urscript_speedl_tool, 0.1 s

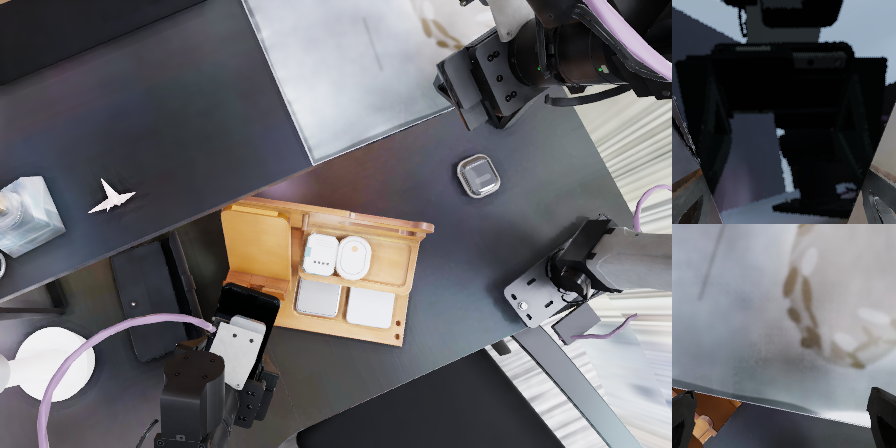R 145 476 251, -28 88 38, 82 0 58, 90. L -139 698 -54, 3 87 49, 94 13 -30, 76. Camera 787, 0 99 17, 100 0 0

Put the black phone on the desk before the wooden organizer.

speedl(in_tool([0.000, 0.000, 0.000, 0.00, 0.00, 0.00]), a=5) # right
rq_move(0) # right
speedl(in_tool([-0.144, 0.008, 0.013, -0.34, -1.19, 0.39]), a=5) # left
rq_move(72) # left
